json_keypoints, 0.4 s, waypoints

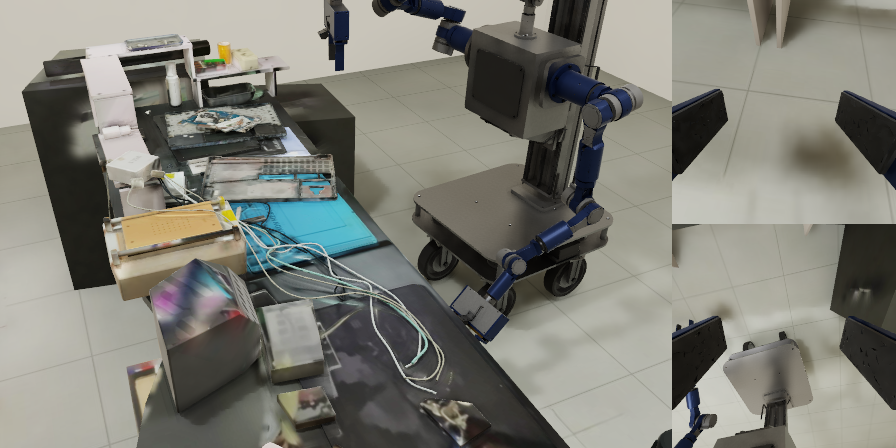R 566 -266 166, 0 -1 -100, -30 -95 1, 86. L 561 387 -487, 72 1 -69, 3 -100 2, 86. Base. Head 0 17. Camera 1561 1477 865, -42 -73 -54, -87 50 0
{"right": {"points": [566.2, -264.8, 285.9, 582.1, -215.1, 165.5, 550.1, -316.2, 166.3]}, "left": {"points": [474.4, 386.2, -404.4, 562.5, 334.1, -486.4, 559.8, 440.1, -488.1]}, "base": [0.0, 0.0, 0.000], "head": [0.000, 0.298]}

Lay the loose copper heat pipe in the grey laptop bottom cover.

{"right": {"points": [566.1, -264.6, 286.1, 582.0, -215.1, 165.7, 550.0, -316.1, 166.5]}, "left": {"points": [474.4, 386.4, -404.3, 562.4, 334.2, -486.5, 559.8, 440.2, -488.1]}, "base": [19.3, 3.6, 0.033]}
